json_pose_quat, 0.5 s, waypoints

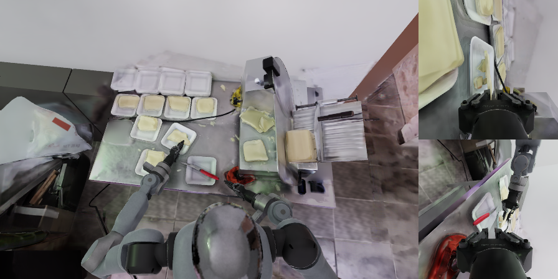R 275 -61 121, 58 64 -50, 34 37 87, 15. L 525 143 45, 82 -48 -32, 28 -16 95, 14. Camera -3 30 1306, 39 -2 -92, -6 -100 -1
{"right": {"position": [0.275, -0.061, 0.121], "rotation": [0.180, 0.312, 0.807, 0.468], "gripper": 0.015}, "left": {"position": [0.525, 0.143, 0.045], "rotation": [0.504, 0.706, 0.406, 0.289], "gripper": 0.014}}

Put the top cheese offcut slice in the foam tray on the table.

{"right": {"gripper": 0.016}, "left": {"position": [0.502, 0.152, 0.066], "rotation": [0.503, 0.706, 0.405, 0.290], "gripper": 0.015}}
